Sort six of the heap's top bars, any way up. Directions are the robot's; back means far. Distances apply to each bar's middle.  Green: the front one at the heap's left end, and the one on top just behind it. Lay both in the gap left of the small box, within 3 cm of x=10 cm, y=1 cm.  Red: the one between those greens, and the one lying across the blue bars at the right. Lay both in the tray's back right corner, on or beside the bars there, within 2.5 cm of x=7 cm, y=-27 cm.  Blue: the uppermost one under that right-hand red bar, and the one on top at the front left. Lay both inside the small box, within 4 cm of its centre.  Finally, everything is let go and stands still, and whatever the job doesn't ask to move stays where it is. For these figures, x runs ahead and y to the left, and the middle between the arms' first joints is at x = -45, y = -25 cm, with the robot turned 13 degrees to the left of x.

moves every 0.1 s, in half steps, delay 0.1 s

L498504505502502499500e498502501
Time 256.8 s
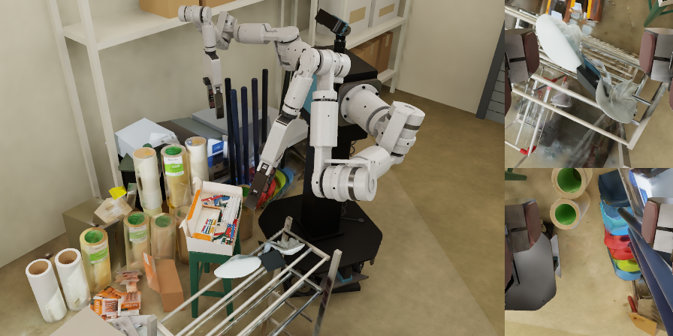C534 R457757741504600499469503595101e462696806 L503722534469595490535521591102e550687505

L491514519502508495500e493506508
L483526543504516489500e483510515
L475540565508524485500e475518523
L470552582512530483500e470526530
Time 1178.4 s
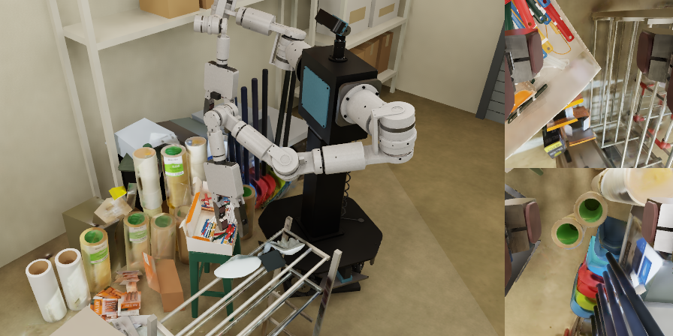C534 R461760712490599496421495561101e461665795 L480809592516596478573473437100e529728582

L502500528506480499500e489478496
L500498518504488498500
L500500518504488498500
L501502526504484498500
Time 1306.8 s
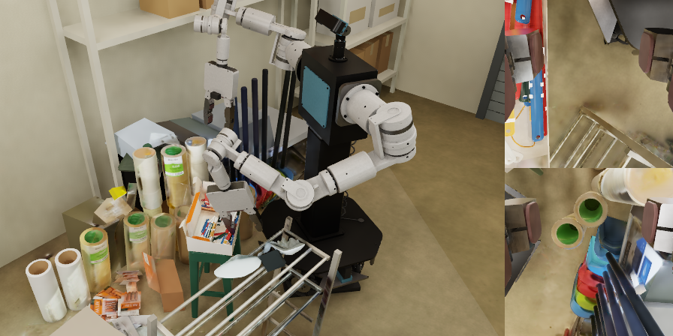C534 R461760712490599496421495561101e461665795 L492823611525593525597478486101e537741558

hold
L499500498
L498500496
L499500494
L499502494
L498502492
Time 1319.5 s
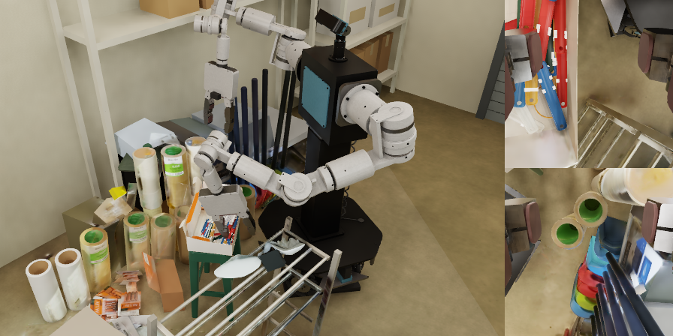C534 R461760712490599496421495561101e461665795 L486822604525593526597478486101e534735556

L500498504
L498498505
L499498503
hold
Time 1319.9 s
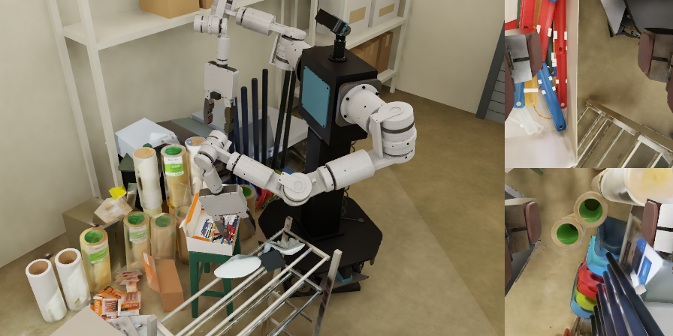C534 R461760712490599496421495561101e461665795 L486822604525593526597478487101e534736556

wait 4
L502500504502498504500
L503502505503494505500
L504504505504494505500
L502502504504494505500
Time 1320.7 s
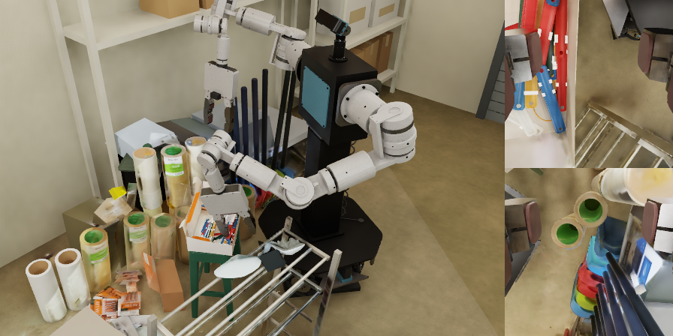C534 R461760712490599496421495561101e461665795 L486822605522594527597481489101e536738555

L502502504504492505500
L504502503502494504500
L504502503502496504500
L504500503502496504500
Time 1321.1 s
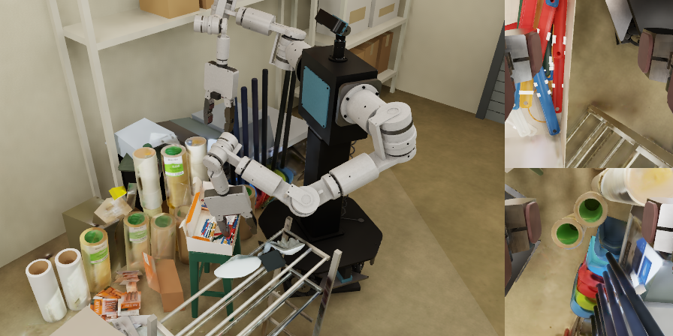C534 R461760712490599496421495561101e461665795 L487822605518594530598483493101e540743551

L504502503502494504500
L504502503504494505500
L504502503504494505500
L504502503503494505500
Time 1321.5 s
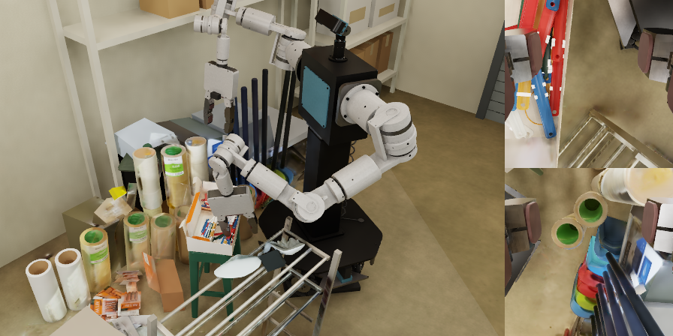C534 R461760712490599496421495561101e461665795 L487822606514594533599486496101e543746549

hold
hold
hold
hold
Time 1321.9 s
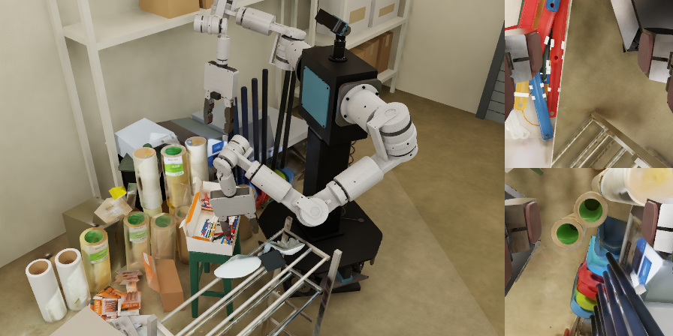C534 R461760712490599496421495561101e461665795 L488823606512594533599488498101e546749548

hold
L502502499
L502504499
L502504499
L500504500
L500504500
L500504500
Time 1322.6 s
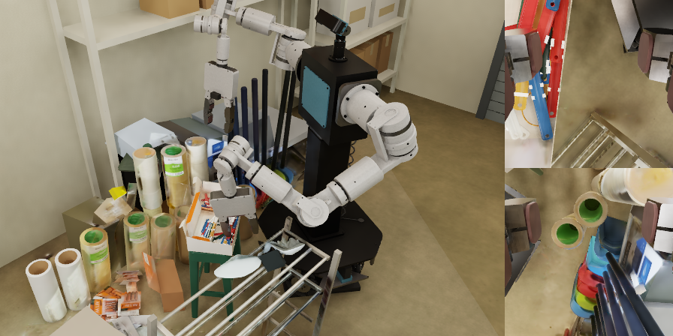C534 R461760712490599496421495561101e461665795 L488823606511593534599489498101e546749548

L500504500
L502506499
L502504499
L502504499
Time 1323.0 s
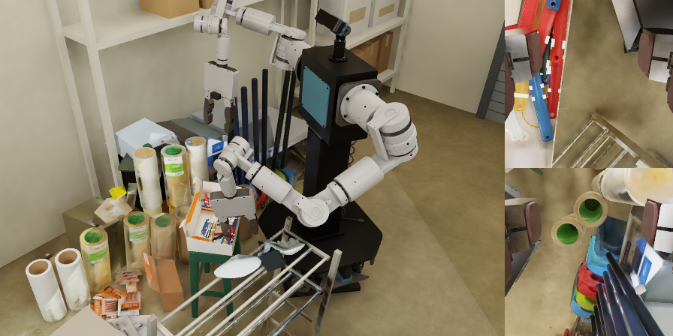C534 R461760712490599496421495561101e461665795 L488824607511593534599489498101e546749548

L500500500
L500500500
L502500499
L502496499
L500496500
hold
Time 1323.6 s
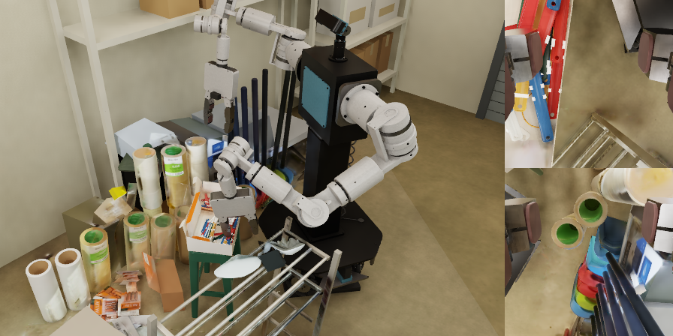C534 R461760712490599496421495561101e461665795 L488824607511593534599489498101e546749548

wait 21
L501500497
hold
L501500497
L501500497
L500500496
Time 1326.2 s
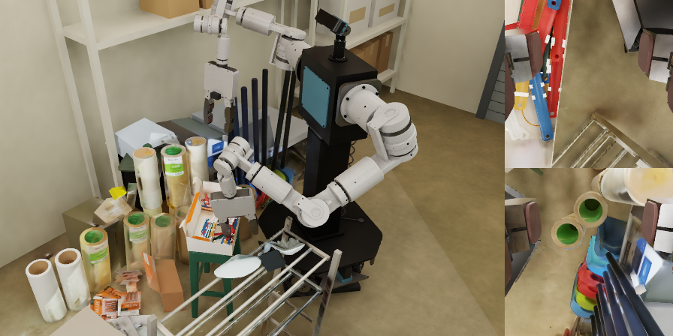C534 R461760712490599496421495561101e461665795 L488824606511593534599489498101e547749548

L499502498
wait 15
L501502502
L501504502
L500502500
L501500497
hold
L501502497
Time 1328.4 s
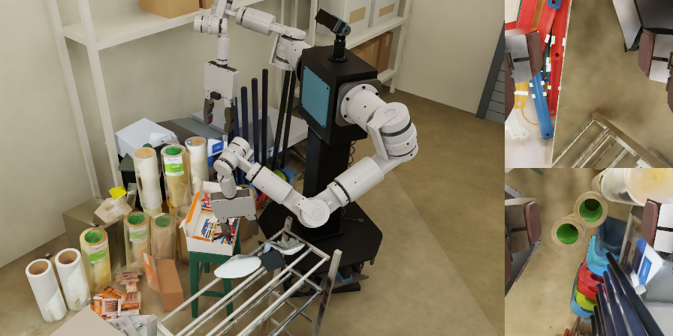C534 R461760712490599496421495561101e461665795 L488824606511593534599489498101e547749547

L500502496
hold
hold
hold
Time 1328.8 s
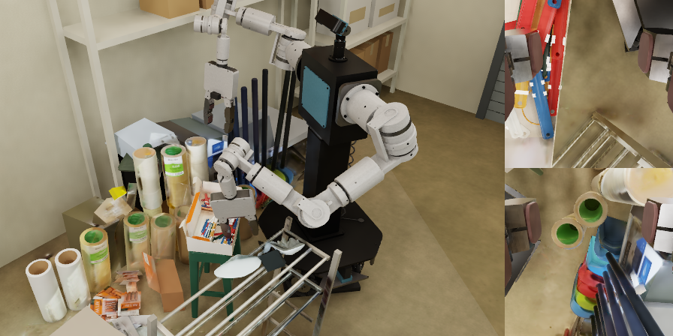C534 R461760712490599496421495561101e461665795 L488824605511593534599489498101e547749547

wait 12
L501500497
hold
L500500496
L500500496
hold
hold
hold
hold
L501496497
L501490497
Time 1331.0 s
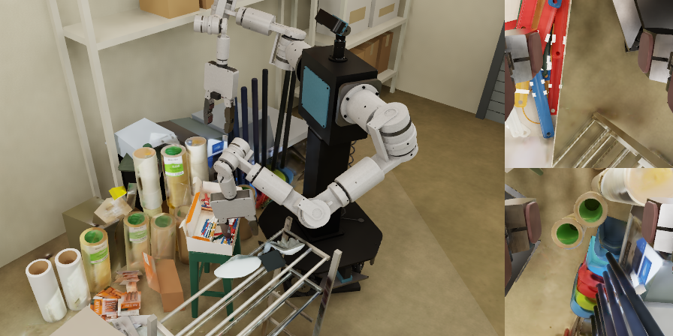C534 R461760712490599496421495561101e461665795 L488824605511593534599489497101e547749547

L500486496497500499500
L502482495
L504480494494498501500
L506480493492500502500
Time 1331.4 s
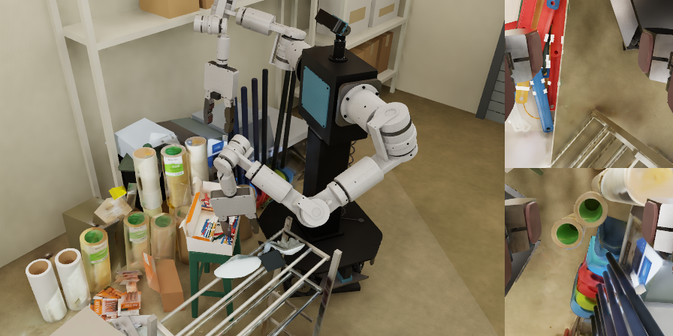C534 R461760712490599496421495561101e461665795 L488821605511594533599489497101e546748547

L507480492489500501500
L507480490488500499500
L504488494493500499500
L501498497
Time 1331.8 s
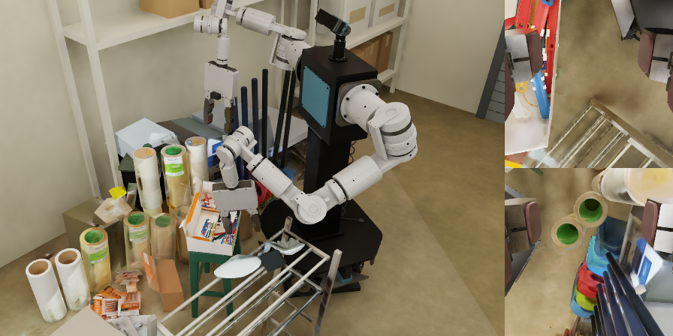C534 R461760712490599496421495561101e461665795 L490817603511596527599489496101e544746548

hold
hold
L501498497496498500500
L501498497494498501500
L503498496491498500500
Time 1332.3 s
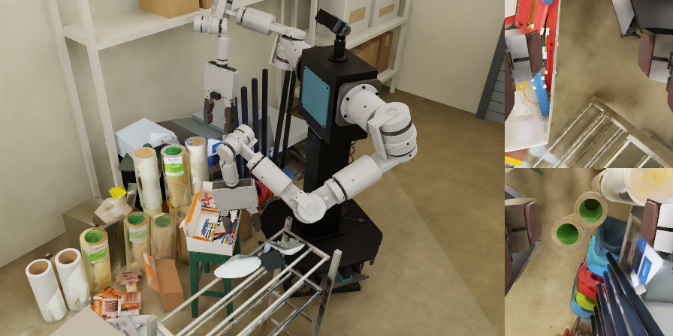C534 R461760712490599496421495561101e461665795 L490816603511596525599489496101e543746549

L503498496491500500500
L501496497491500500500
L503496496491500500500
L503496496491498500500
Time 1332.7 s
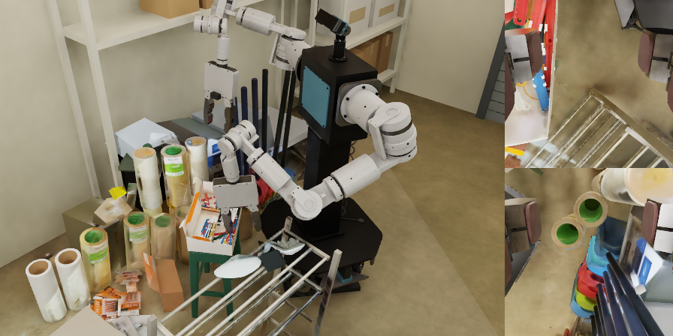C534 R461760712490599496421495561101e461665795 L490816603511598519599489496101e541745551

hold
L501498497494500501500
L502498495491500500500
L502498495491500500500
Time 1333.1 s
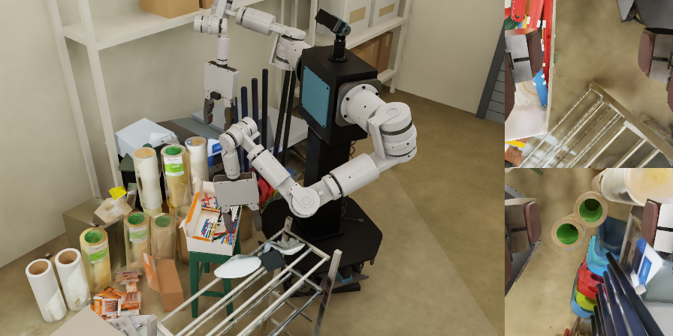C534 R461760712490599496421495561101e461665795 L491815602511598514599489496101e540744553

L503498496489498501500
L503498496489498501500
L502498495491500500500
L502498495489502501500
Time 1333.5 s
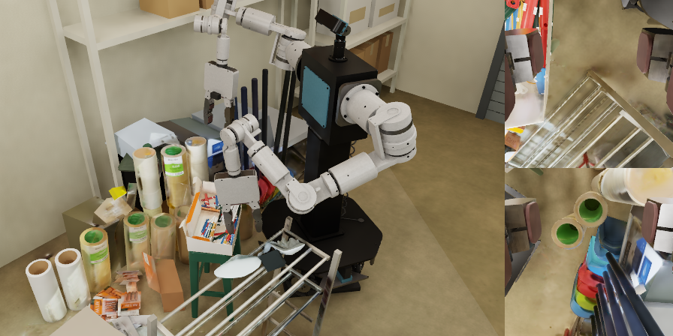C534 R461760712490599496421495561101e461665795 L491815600511599507599489498100e539742556

L501498497487502500500
L502498499487502500500
L501496497485502501500
L502498499491500500500
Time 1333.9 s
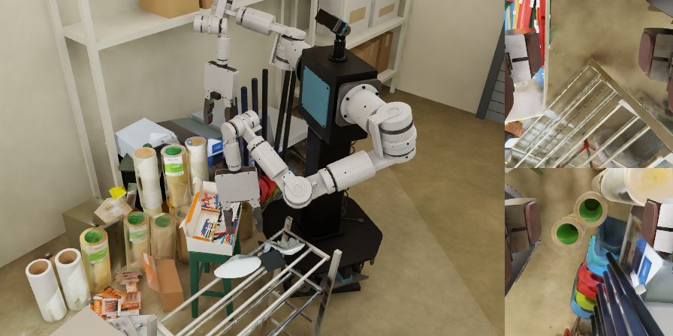C534 R461760712490599496421495561101e461665795 L492815599511599497599489498102e536741560

hold
hold
hold
hold
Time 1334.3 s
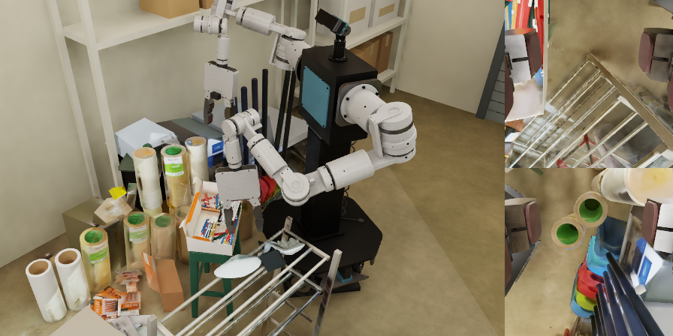C534 R461760712490599496421495561101e461665795 L492814600512599494599488497100e536740562

hold
hold
hold
hold
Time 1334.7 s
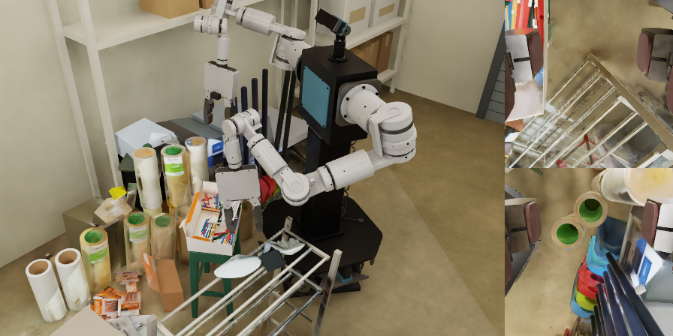C534 R461760712490599496421495561101e461665795 L492814600512599494599488498100e536740562

hold
hold
hold
hold
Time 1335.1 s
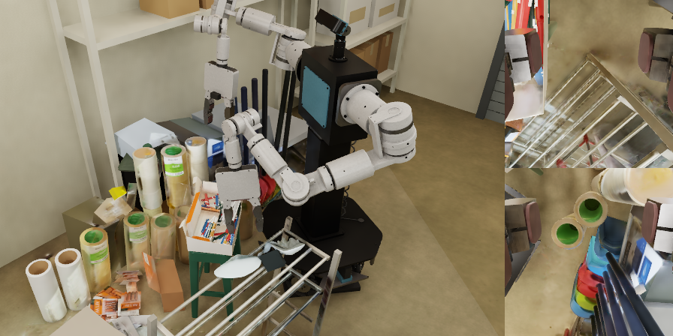C534 R461760712490599496421495561101e461665795 L492814600512599494599488498102e536740562

hold
hold
hold
hold
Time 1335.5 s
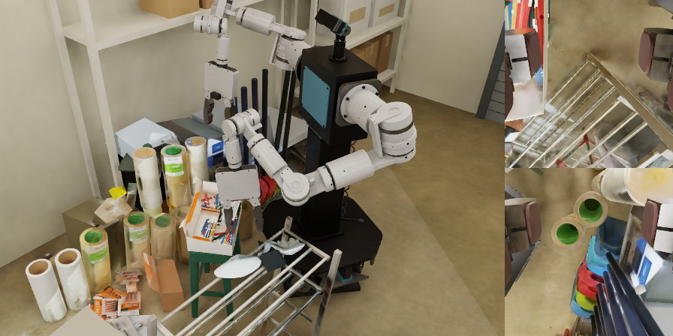C534 R461760712490599496421495561101e461665795 L492814600512599494599488498100e536740562

hold
hold
hold
hold
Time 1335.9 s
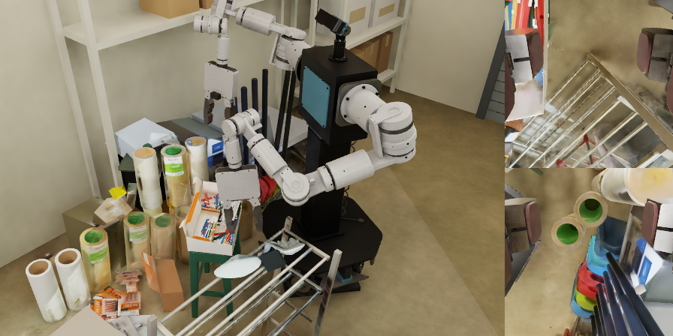C534 R461760712490599496421495561101e461665795 L492814600512599494599488498100e536740562

hold
hold
hold
hold
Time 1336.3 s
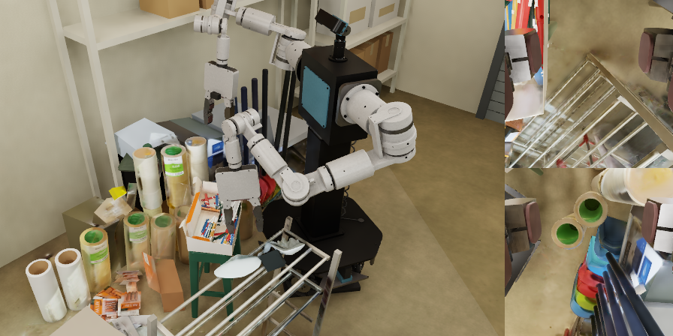C534 R461760712490599496421495561101e461665795 L492814600512599494599488498102e536740562

hold
hold
hold
hold
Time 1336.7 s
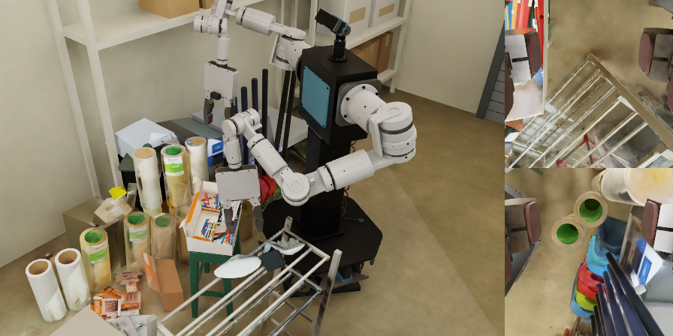C534 R461760712490599496421495561101e461665795 L492814600512599494599488498100e536740562

hold
hold
hold
hold
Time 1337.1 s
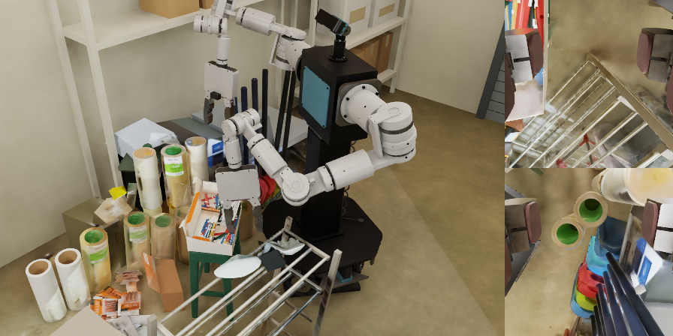C534 R461760712490599496421495561101e461665795 L492814600512599494599488498100e536740562

hold
hold
hold
hold
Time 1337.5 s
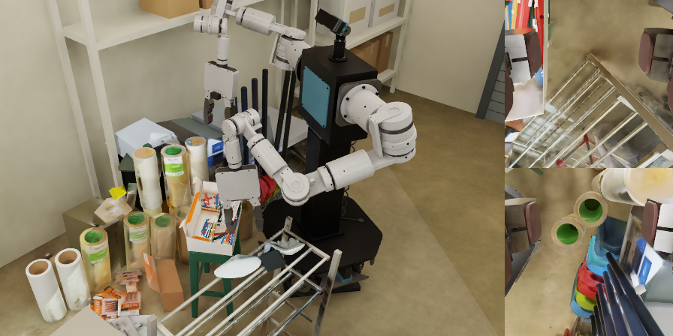C534 R461760712490599496421495561101e461665795 L492814600512599494599488498102e536740562

hold
hold
hold
hold
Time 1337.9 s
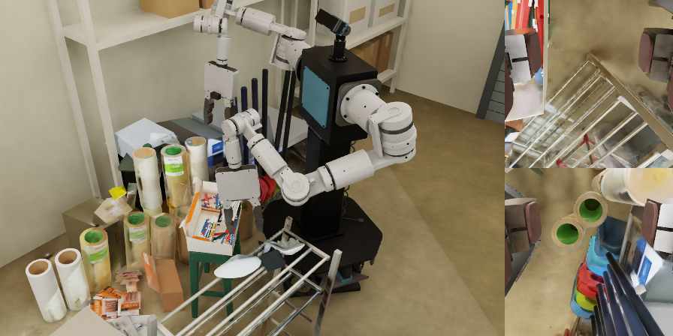C534 R461760712490599496421495561101e461665795 L492814600512599494599488498100e536740562

hold
hold
hold
hold
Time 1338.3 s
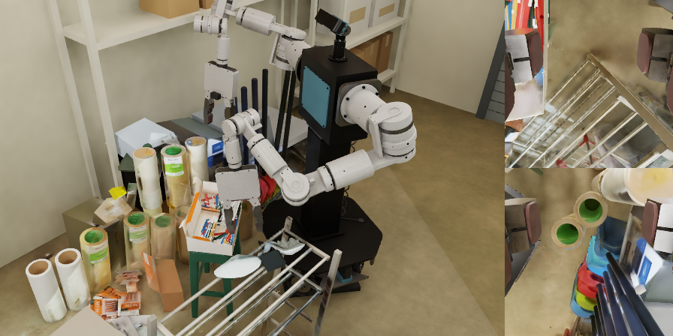C534 R461760712490599496421495561101e461665795 L492814600512599494599488498100e536740562

hold
hold
hold
hold
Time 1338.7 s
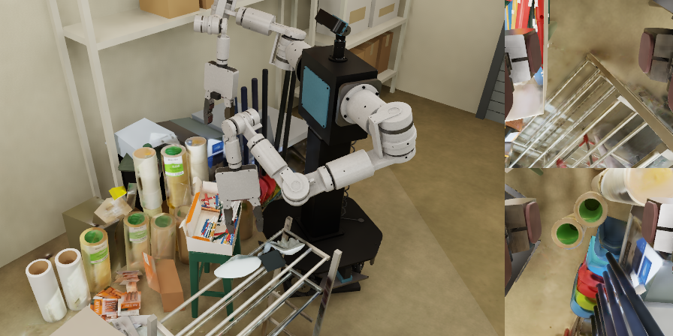C534 R461760712490599496421495561101e461665795 L492814600512599494599488498102e536740562

hold
hold
hold
hold
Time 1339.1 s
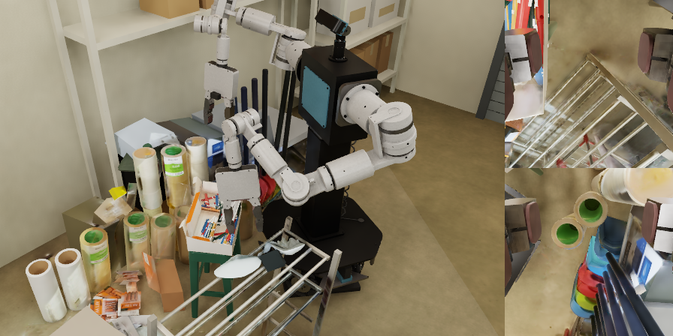C534 R461760712490599496421495561101e461665795 L492814600512599494599488498100e536740562

hold
hold
hold
hold
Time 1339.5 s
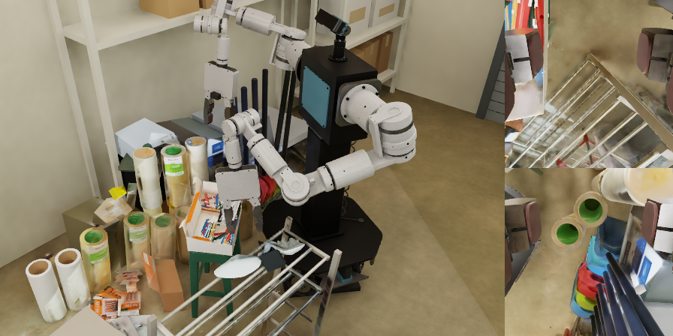C534 R461760712490599496421495561101e461665795 L492814600512599494599488498100e536740562

hold
hold
hold
hold
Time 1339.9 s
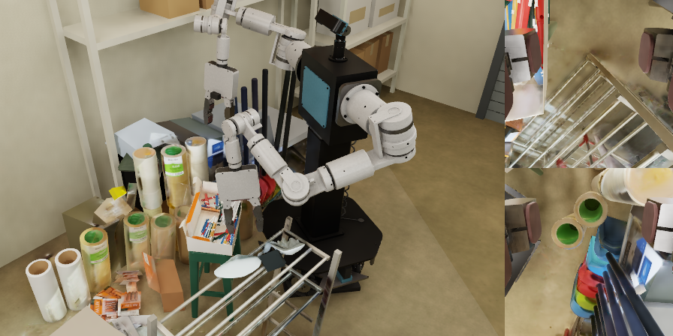C534 R461760712490599496421495561101e461665795 L492814600512599494599488498102e536740562

hold
hold
hold
hold
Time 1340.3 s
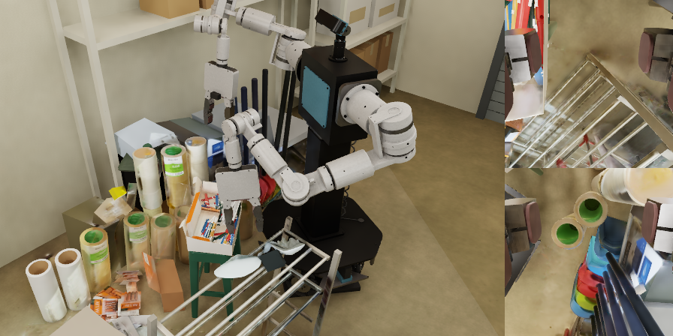C534 R461760712490599496421495561101e461665795 L492814600512599494599488498100e536740562

hold
hold
hold
hold
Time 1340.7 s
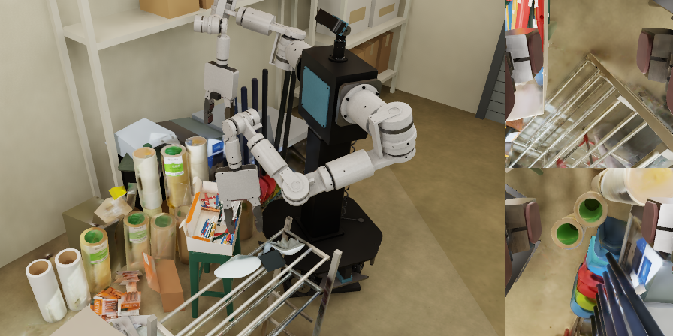C534 R461760712490599496421495561101e461665795 L492814600512599494599488498100e536740562

hold
hold
hold
hold
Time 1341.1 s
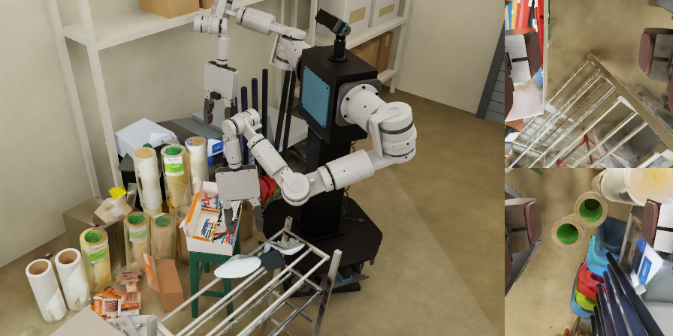C534 R461760712490599496421495561101e461665795 L492814600512599494599488498102e536740562

hold
hold
hold
hold
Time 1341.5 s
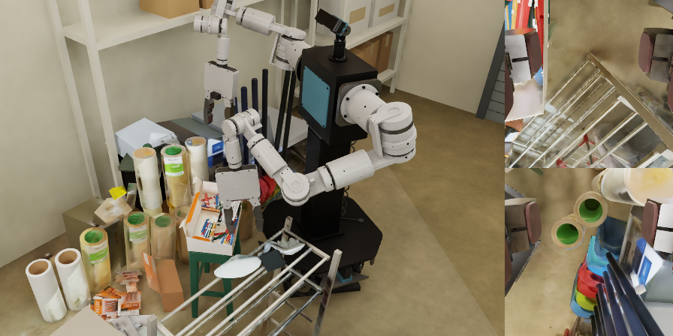C534 R461760712490599496421495561101e461665795 L492814600512599494599488498100e536740562

hold
hold
hold
hold
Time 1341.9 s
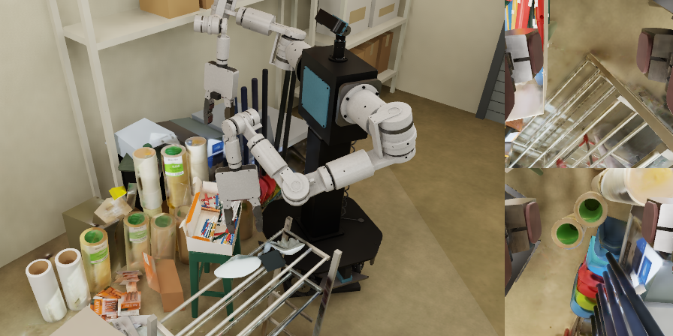C534 R461760712490599496421495561101e461665795 L492814600512599494599488498100e536740562

hold
hold
hold
hold
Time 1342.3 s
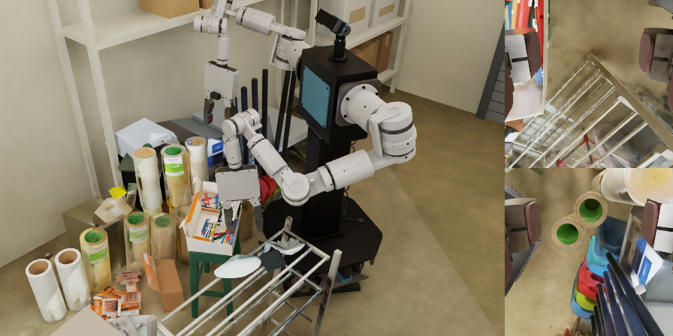C534 R461760712490599496421495561101e461665795 L492814600512599494599488498102e536740562

hold
hold
L499500498492502502500
L498500496483502501500
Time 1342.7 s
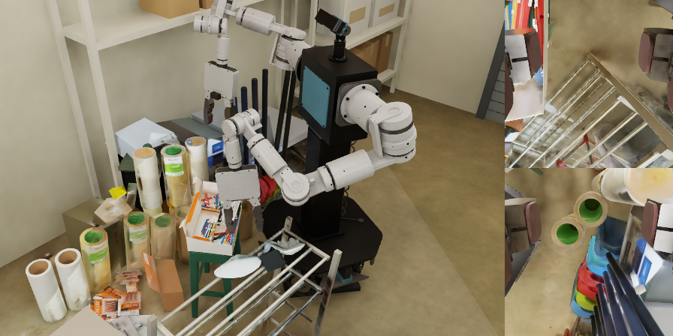C534 R461760712490599496421495561101e461665795 L492814599511599493599488498100e535740563

L499500498485502501500
L499498498491502500500
L498498496
L500498496497500499500
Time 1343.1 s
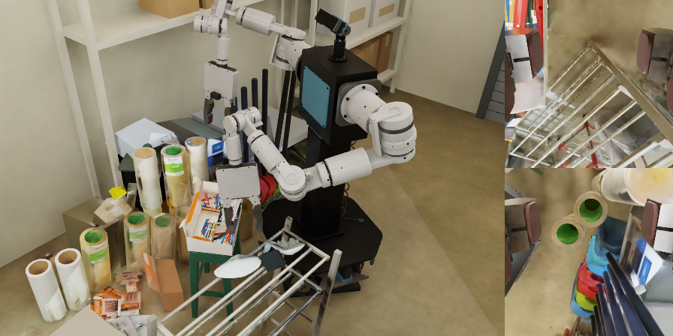C534 R461760712490599496421495561101e461665795 L492814599511598485599489498100e534738567

L500500496496500500500
L500500496
L500500496496502500500
L500498496
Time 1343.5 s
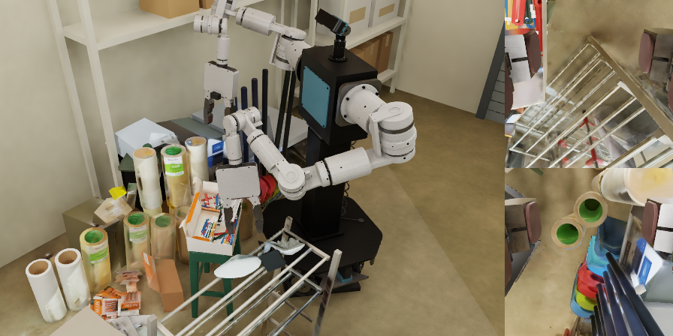C534 R461760712490599496421495561101e461665795 L492814597511598482599488498101e533737568

L501498497
L500498496
L500498496
L500498496
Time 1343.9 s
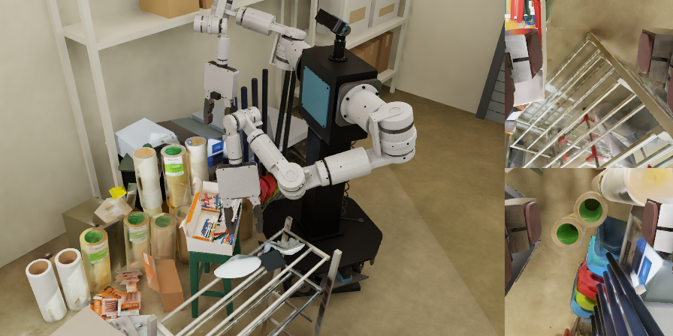C534 R461760712490599496421495561101e461665795 L492814597511598481599488498100e533737568

L500498496503500501500
L500500496
L499500494
L500498496
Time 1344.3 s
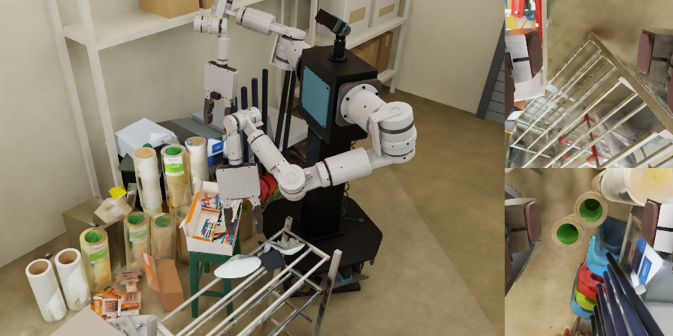C534 R461760712490599496421495561101e461665795 L492814596511598482599489498101e534738567

L500498496503500501500
L500498496
L500498496e504506500
L499500498502500499500
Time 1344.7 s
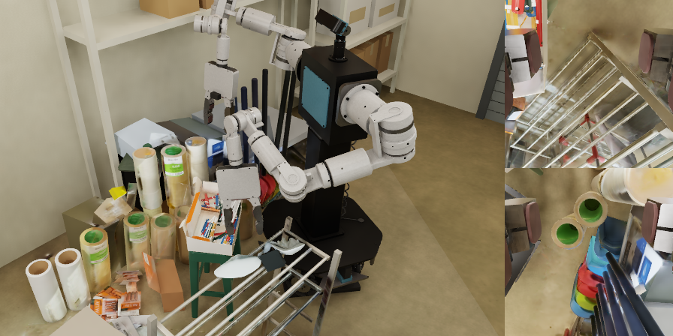C534 R461760712490599496421495561101e461665795 L492813595510598483599489498101e534738565

L499500498
L500498496502500499500
L499498494504500500500
L500500496
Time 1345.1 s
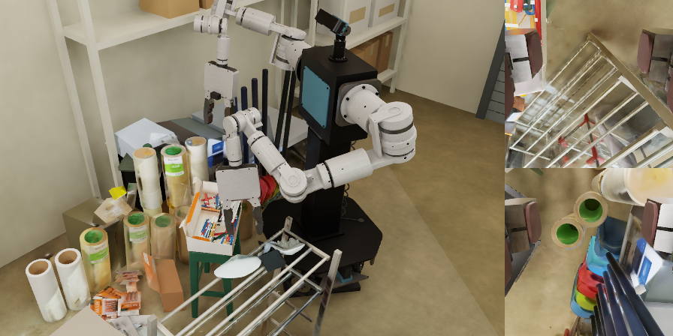C534 R461760712490599496421495561101e461665795 L492813594511598484599489498100e534738565

L500500496
L500498496502498499500
L499498494504498500500
L499498494
